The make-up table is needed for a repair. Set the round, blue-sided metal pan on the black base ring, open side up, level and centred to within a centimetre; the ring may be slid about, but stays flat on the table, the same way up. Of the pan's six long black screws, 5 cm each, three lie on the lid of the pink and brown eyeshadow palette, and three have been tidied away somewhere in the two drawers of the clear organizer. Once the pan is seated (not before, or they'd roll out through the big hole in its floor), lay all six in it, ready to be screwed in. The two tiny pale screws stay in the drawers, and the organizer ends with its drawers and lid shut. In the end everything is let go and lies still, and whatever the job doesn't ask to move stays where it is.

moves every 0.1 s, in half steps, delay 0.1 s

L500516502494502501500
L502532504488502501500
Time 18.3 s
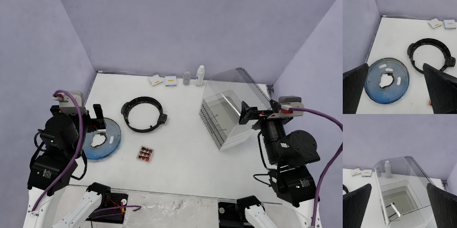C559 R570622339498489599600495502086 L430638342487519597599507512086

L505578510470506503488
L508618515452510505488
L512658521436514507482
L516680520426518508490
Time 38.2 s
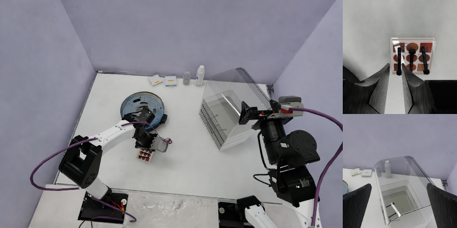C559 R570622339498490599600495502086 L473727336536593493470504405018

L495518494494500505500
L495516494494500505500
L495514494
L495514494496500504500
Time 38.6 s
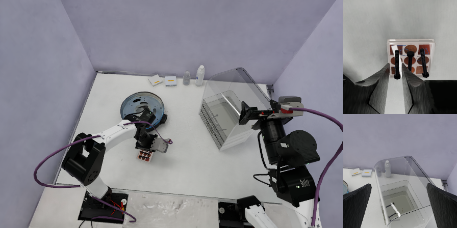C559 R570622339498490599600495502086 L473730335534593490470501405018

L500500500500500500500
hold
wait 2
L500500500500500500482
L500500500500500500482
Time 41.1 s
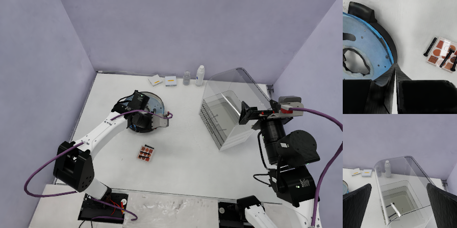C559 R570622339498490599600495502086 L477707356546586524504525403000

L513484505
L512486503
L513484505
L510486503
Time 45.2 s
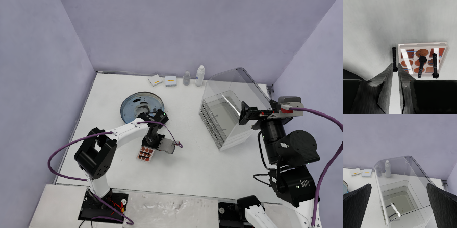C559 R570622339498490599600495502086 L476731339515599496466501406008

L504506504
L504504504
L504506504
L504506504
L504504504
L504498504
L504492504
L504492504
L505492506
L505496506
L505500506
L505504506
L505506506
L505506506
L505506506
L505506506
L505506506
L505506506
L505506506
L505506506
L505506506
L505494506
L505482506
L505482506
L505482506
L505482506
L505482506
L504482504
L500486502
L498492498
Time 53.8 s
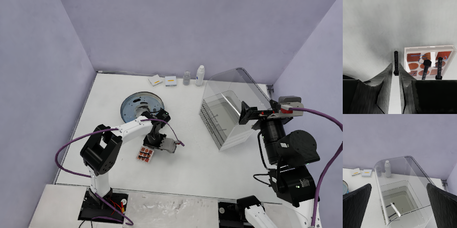C559 R570622339498490599600495502086 L476733340511599492466496406009

L493536493491500509500
L493534495491500507500
L500500500500500500500
hold
L500500498
hold
L500500500500500500491
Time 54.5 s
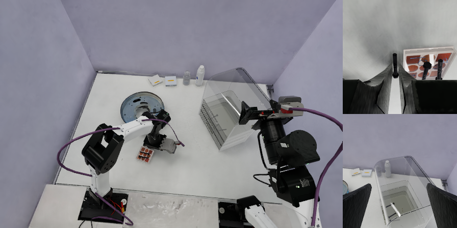C559 R570622339498490599600495502086 L476735339510599490466494406009

L500500500500500500491
L500500500500500500494
L500500500500500500495
L500500500500500500495
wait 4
L502482502506500495495
L502464504509500493495
L507412507524500481495
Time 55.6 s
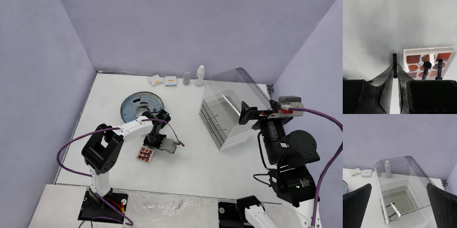C559 R570622339498490599600495502086 L476734339511599491466496406005

L509374511535500472495
L508358521543500465495
L510360535544500463495
L508408555525474471495
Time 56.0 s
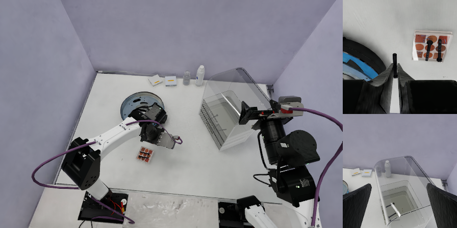C559 R570622339498490599600495502086 L479713342527595512467521408005

L508446578505450475495
L510476616489422475495
L512492635481406472495
L513510641475396468495
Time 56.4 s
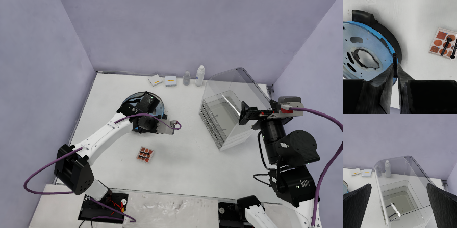C559 R570622339498490599600495502086 L480701354535590526491531405005

L510518638474394466495
L510530614473406473495
L510542591474418479495
L506576558465444496495
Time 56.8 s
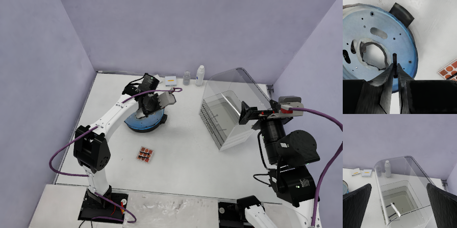C559 R570622339498490599600495502086 L482701376532588534539520410005

L501606532457466509495
L497608514459480514495
L490598501465488514495
L485570495477492508495
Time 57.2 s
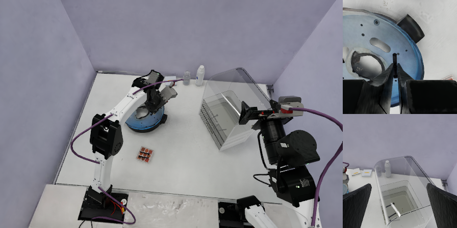C559 R570622339498490599600495502086 L484714382526594523554506416005

L490546501490494505495
L493530511496494500514
L493528511498494500510
L495528511498494500509
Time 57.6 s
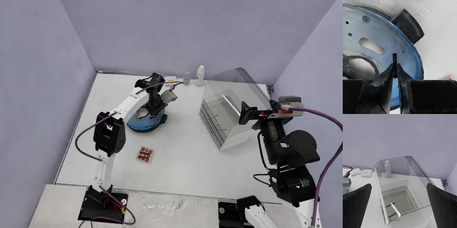C559 R570622339498490599600495502086 L483718380523596518555503416005

L495528511
L493528509
L493528509
L491510509500496500500
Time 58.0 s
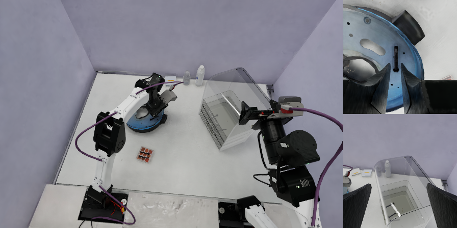C559 R570622339498490599600495502086 L483718381523595519555503417015

L493488509506498497500
L491442509519500490500
L489400509531500485500
L488372501540502482500
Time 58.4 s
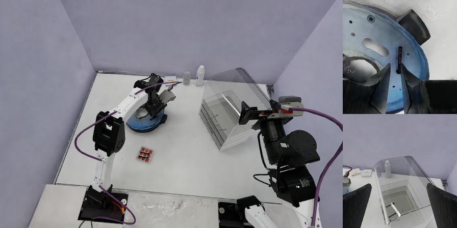C559 R570622339498490599600495502086 L481719381523595520557503418015

L492352503548506477500
L495388474541524484500
L495434450529542491500
L488484407520566500500
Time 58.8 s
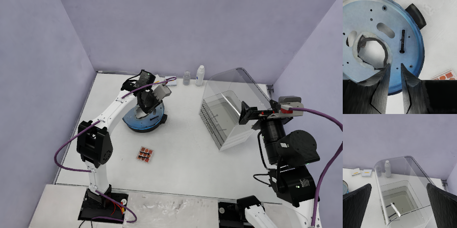C559 R570622339498490599600495502086 L478703378531588535556513418015

L487508375519584506500
L491512354521594506500
L501506353526602503500
L515504378526596499500
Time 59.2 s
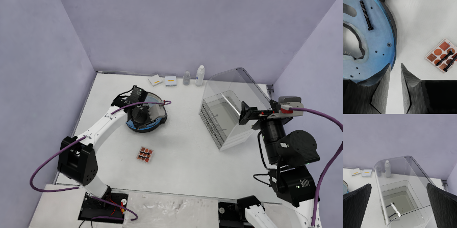C559 R570622339498490599600495502086 L471708356537590525526516405015

L521514397524590499500
L522530423514574501500
L519548432506566503500
L515560448493546507500
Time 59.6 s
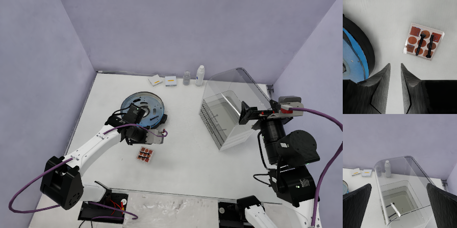C559 R570622339498490599600495502086 L470713338543589515488521403015

L512568461483532510500
L512558477481520510500
L510556481481514510500
L508532485488510503500
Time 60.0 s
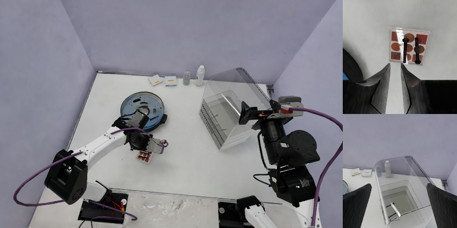C559 R570622339498490599600495502086 L470722333538592502475512404015

L511512489496510500500
L511502491498508498500
L511502489498508498500
L509502489498508498500
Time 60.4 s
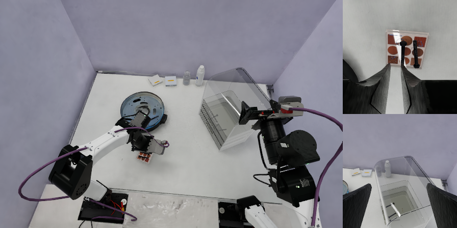C559 R570622339498490599600495502086 L470725333537593500474510404015

L509502489498508498500
L507502489498508498500
L505502491498506498500
L501502494
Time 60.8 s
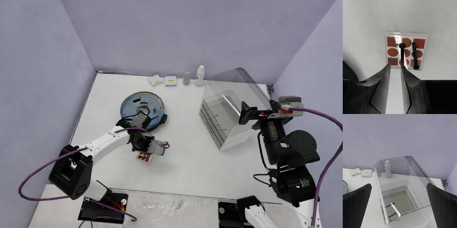C559 R570622339498490599600495502086 L471725332537593499472510405015

L500502496
hold
hold
hold
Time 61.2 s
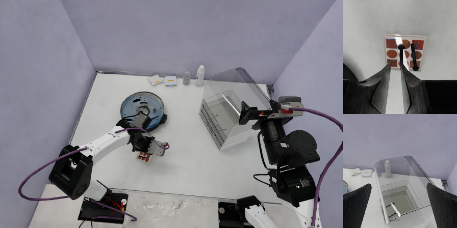C559 R570622339498490599600495502086 L471725332538592498470510405015

hold
L498504496496498502500
L497508494
L495514494494498505500
L495516494492498505500
L495516494492498505500
L497516494492498505500
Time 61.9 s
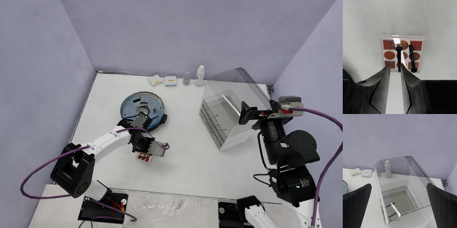C559 R570622339498490599600495502086 L471727331537593495470507405015

L497512494494498505500
L497512494494498505500
L497512494494498505500
L498512496494498505500
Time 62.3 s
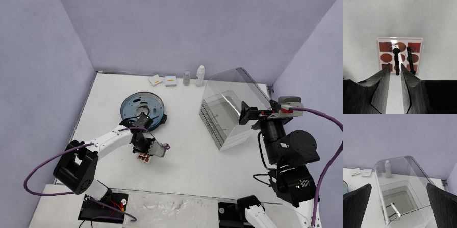C559 R570622339498490599600495502086 L471729330535593493470504405015

L496512496494498505500
L496512496494498505500
L500500500500500500500
hold
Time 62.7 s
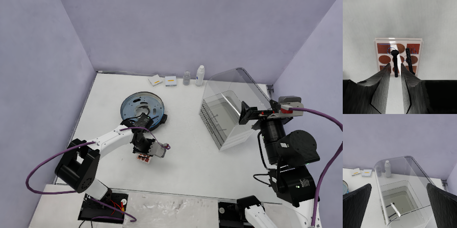C559 R570622339498490599600495502086 L470730330534594491470502405015

L500498500
L498496500
L498494500
L498492500
L498490500
L498490500
L498488500
L500486502
L500484502
L500484502
L500484502500500500484
L500484502500500500484
L501484506502500500492
L503484510504500500495
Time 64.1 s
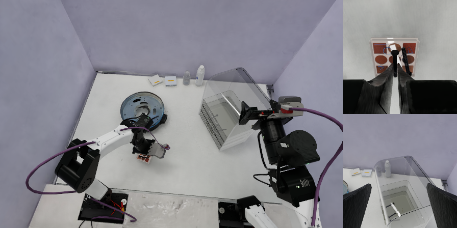C559 R570622339498490599600495502086 L470730329533594489469500405005

L505484512504500498495
L505486512506500497495
L503490508
L500494504
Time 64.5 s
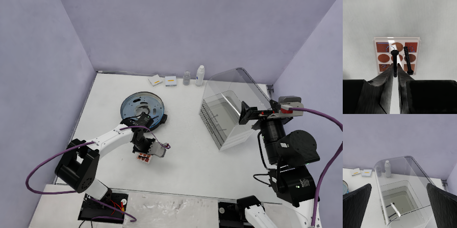C559 R570622339498490599600495502086 L470729329534594490469501405005

L500496502
L500496502
hold
hold
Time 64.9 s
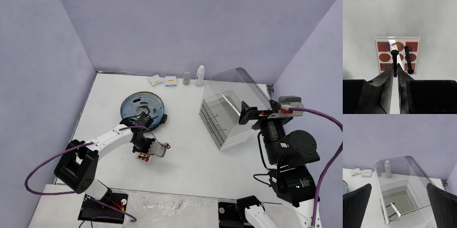C559 R570622339498490599600495502086 L471728330534593491469502405005

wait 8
L500486502506498497495
L500470504511498493495
L503424510526498483495
L505388512539500474495
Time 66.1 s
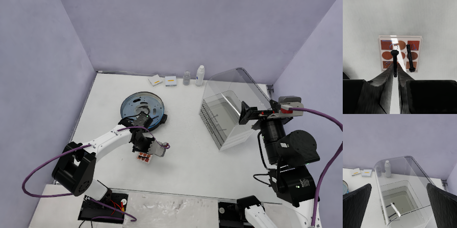C559 R570622339498490599600495502086 L471725330537593495469507405005

L501378524547498469495
L491386533549496469495
L481428546524470479495
L476460557501446486495
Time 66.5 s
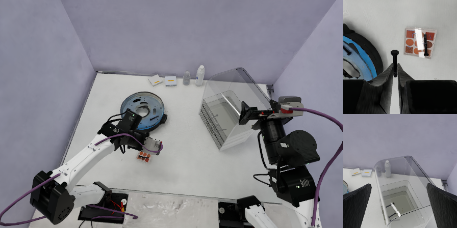C559 R570622339498490599600495502086 L471705334551584519474536410005

L471484573483422490495
L466484594479406488495
L457488609477396488495
L452492614476390486495
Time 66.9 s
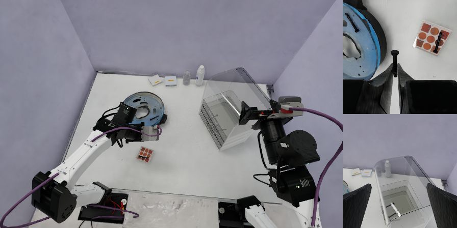C559 R570622339498490599600495502086 L467702344546583531506532405005

L448496614476388486495
L447496612478388486495
L447496612478388486495
L445498608479386488495
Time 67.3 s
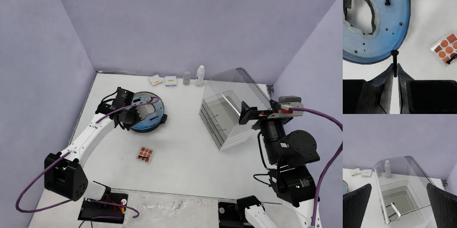C559 R570622339498490599600495502086 L461701361531586541553520418005

L442500603475386489495
L440506597473386489495
L441512585473388489495
L443520574473390489495
